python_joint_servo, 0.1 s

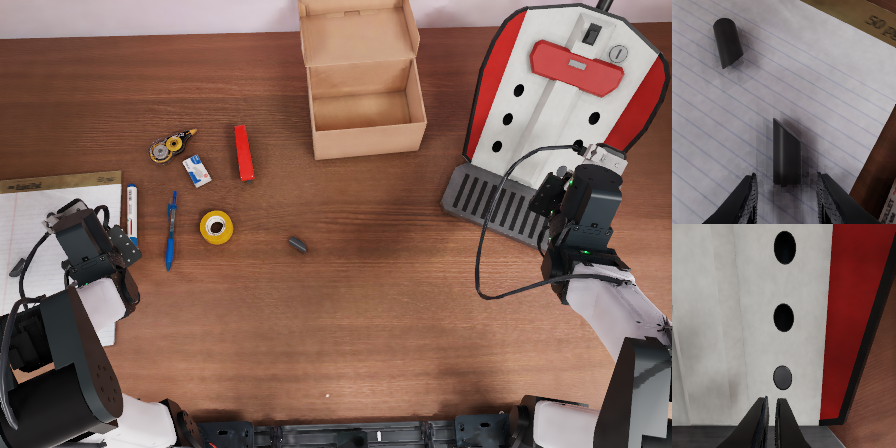R joints -11 84 33 17 11 12, 379 -350 116, 77 -33 -55, -44 -89 -7, 5. L joints 22 96 29 20 -11 -10, 324 417 24, 55 43 -72, 61 -79 -1, 29. Camera 18 25 913, 35 -1 -94, -3 -100 0
right.servo_j([-0.185, 1.460, 0.574, 0.288, 0.199, 0.214])
right.gripper.move(0.005)
left.servo_j([0.387, 1.681, 0.511, 0.353, -0.190, -0.183])
left.gripper.move(0.029)

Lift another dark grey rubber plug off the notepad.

left.servo_j([0.392, 1.716, 0.511, 0.396, -0.186, -0.180])
left.gripper.move(0.028)
